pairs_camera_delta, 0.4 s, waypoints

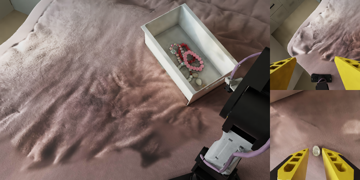R 321 81 782, -4 43 90, 93 -32 19, 32. L -379 -27 490, -17 13 98, 96 -22 19, 94. Camera 706, 1 -59 -81

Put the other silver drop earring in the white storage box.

R: position x=+0 y=+2 z=+3 rotation rx=-1.0 ry=+0.3 rz=+0.3 grip=-9 | L: position x=+0 y=+0 z=+0
